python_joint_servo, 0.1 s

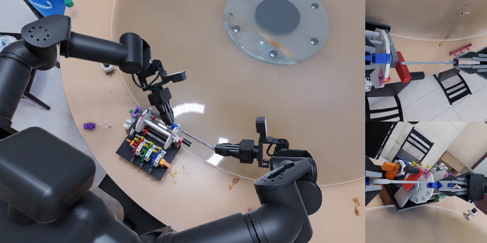R joints 74 -140 -8 -76 -108 -17 83, 366 -258 188, -36 86 -36, 72 1 -69, 12. L joints 92 154 66 -79 89 33 -54, 367 -35 179, -50 -71 -50, -71 0 71, 18. Camera 162 -221 1010, 26 16 -95, 52 -85 0
right.servo_j([1.286, -2.439, -0.146, -1.331, -1.892, -0.302, 1.454])
right.gripper.move(0.012)
left.servo_j([1.604, 2.692, 1.153, -1.382, 1.558, 0.580, -0.944])
left.gripper.move(0.018)

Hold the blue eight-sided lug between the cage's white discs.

right.gripper.move(0.000)
left.servo_j([1.606, 2.703, 1.155, -1.377, 1.565, 0.581, -0.936])
left.gripper.move(0.000)
